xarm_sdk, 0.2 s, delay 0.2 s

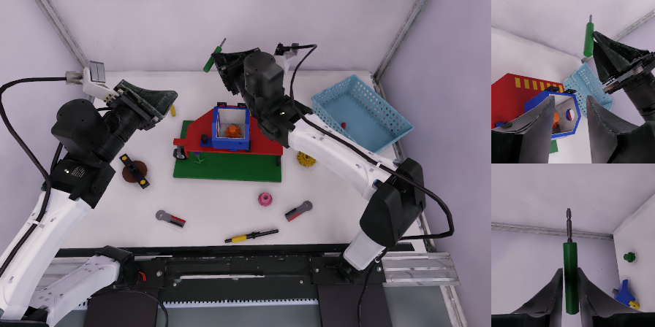R 440 35 370, 94 32 -7, 1 -26 -97, 13. L 330 152 365, 91 -42 -1, -28 -63 72, 29. Camera -89 -10 837, 47 -2 -88, -2 -100 1
right.set_servo_cartesian([440.1, 35.5, 370.3, -94.3, -14.3, -70.1])
right.set_gripper_position(130)
left.set_servo_cartesian([330.4, 152.4, 364.6, 90.9, -43.6, 64.4])
left.set_gripper_position(293)

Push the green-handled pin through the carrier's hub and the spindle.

right.set_servo_cartesian([416.5, 83.1, 365.5, -83.6, -6.0, -62.7])
right.set_gripper_position(0)
left.set_servo_cartesian([330.5, 152.3, 363.4, 91.2, -43.6, 64.2])
left.set_gripper_position(282)
